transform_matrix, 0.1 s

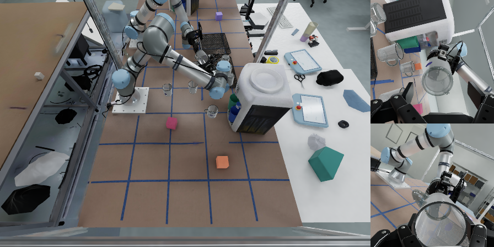R 541 -178 232, -36 93 -3, 79 32 53, 73. L 517 -95 236, 35 -94 0, -20 -7 98, 87. Camera 432 -1123 1004, -2 48 -88, 100 0 -2
right matrix: -0.505 0.786 -0.357 0.541 -0.164 0.319 0.933 -0.178 0.848 0.530 -0.032 0.232; gripper: 0.073
left matrix: 0.916 -0.197 0.348 0.517 0.340 -0.074 -0.937 -0.095 0.211 0.978 -0.001 0.236; gripper: 0.087

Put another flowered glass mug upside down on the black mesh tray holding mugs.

right matrix: -0.463 0.816 -0.347 0.544 -0.174 0.300 0.938 -0.166 0.869 0.494 0.003 0.234; gripper: 0.034
left matrix: 0.917 -0.196 0.348 0.517 0.340 -0.075 -0.937 -0.095 0.210 0.978 -0.002 0.236
